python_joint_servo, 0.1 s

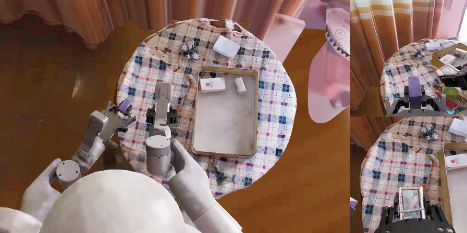R joints 9 2 -50 -88 43 34 -51, 429 59 141, 69 13 -72, 18 -98 0, 43. L joints 23 23 16 -93 -14 -11 -4, 407 165 159, 91 -33 -25, -34 -94 0, 18. Camera 73 -50 1295, 28 6 -96, 20 -98 0
right.servo_j([0.151, 0.029, -0.870, -1.530, 0.743, 0.591, -0.893])
right.gripper.move(0.043)
left.servo_j([0.396, 0.393, 0.273, -1.622, -0.247, -0.192, -0.070])
left.gripper.move(0.018)

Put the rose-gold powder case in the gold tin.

right.servo_j([0.162, 0.038, -0.882, -1.531, 0.752, 0.582, -0.898])
right.gripper.move(0.037)
left.gripper.move(0.011)
